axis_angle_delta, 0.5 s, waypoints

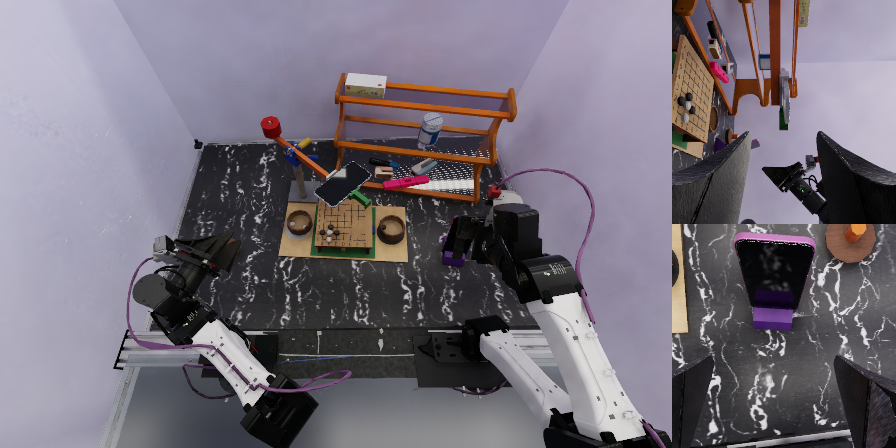R 205 -300 186, 73 -10 -68, -12 -99 2, 91. L 207 284 239, 93 -37 2, -2 0 100, 48. Camera -117 18 845, 51 3 -86, 0 -100 -4

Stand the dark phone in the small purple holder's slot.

right position: -0.8 0.4 0.7; rotation: 0.41 0.81 0.42 2.5; gripper: 9.1
left rotation: -0.77 0.61 -0.20 0.1; gripper: 4.8
